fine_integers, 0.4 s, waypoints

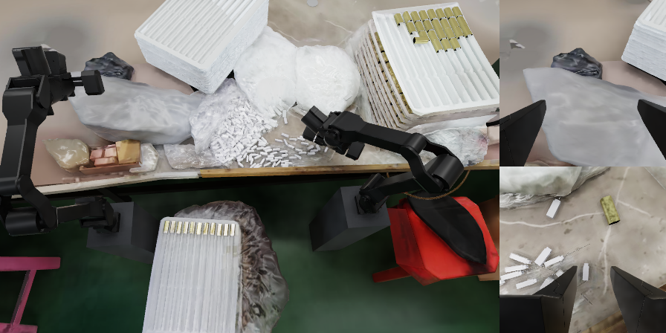R 208 -329 65, 35 -24 -91, -53 -85 2, 30. L 352 427 287, 76 1 -65, 0 -100 -1, 86. Camera -239 -26 989, 38 -2 -92, -7 -100 -1
20840,-32896,6471,28279,-7943,6156,3045,35153,42652,28732,-28455,4,-13088,8600

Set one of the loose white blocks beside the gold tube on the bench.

19438,-31000,6393,28182,-8763,5853,3060,35148,42653,28747,-28445,-12,-13097,8600
